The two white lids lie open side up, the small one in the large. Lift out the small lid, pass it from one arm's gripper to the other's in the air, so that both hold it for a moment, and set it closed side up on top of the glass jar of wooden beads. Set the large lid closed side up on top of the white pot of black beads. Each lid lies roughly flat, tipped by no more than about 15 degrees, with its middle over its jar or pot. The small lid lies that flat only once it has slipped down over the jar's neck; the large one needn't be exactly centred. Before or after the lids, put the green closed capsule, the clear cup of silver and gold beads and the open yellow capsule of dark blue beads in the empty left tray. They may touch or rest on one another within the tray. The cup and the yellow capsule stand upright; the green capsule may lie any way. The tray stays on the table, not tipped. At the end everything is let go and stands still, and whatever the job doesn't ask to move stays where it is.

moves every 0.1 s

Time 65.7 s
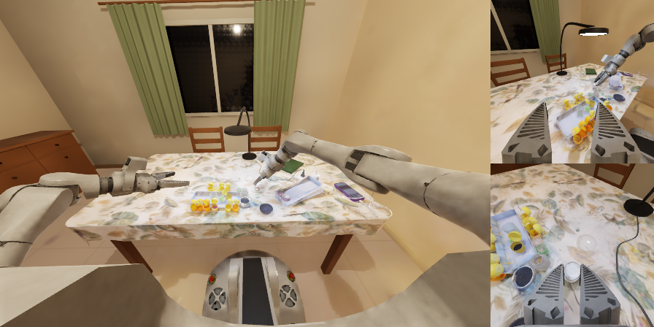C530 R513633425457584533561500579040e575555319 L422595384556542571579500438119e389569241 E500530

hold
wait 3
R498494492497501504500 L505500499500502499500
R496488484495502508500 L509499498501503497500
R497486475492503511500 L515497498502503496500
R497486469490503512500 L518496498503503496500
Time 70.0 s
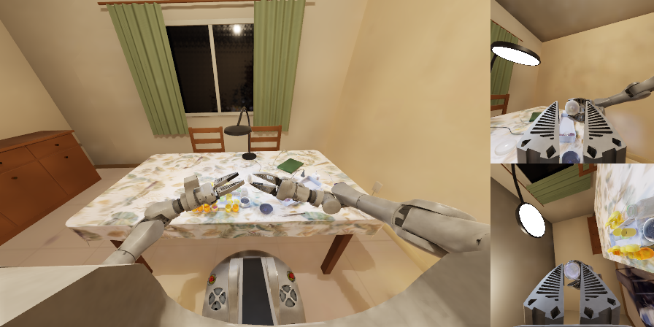C530 R504590379406476523473595487040e595577293 L493586372590478537537492407063e404584258 E500530

R500499497496502505500 L506497499501501498500
R499503496498501502500 L503497500e497496506
R500504498e503498500 L501498500e496495505
R500503501e502497502 L498498502
R501500502 L499498502
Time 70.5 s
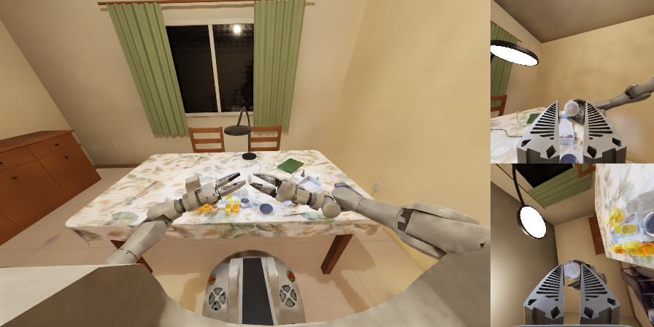C530 R504590378407474524470594485040e595578291 L495586372590477537536492407063e404583260 E500530

L499498502
hold
hold
hold
hold
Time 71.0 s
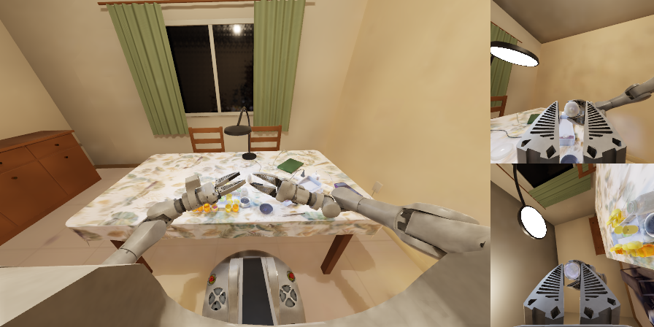C530 R504590378407474524470594485040e595578291 L494586372590477537536492407063e404583260 E500530

hold
hold
L507503502
L513505504
L514505504
L510502503
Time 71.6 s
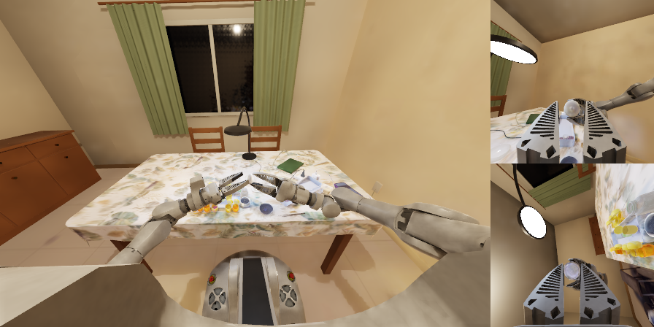C530 R504590378407474524470594485040e596578291 L498587374590476537536492407063e405584262 E500530

L508502503e499497508
L508503502e498496508
L504502503
L505501503
L506502502
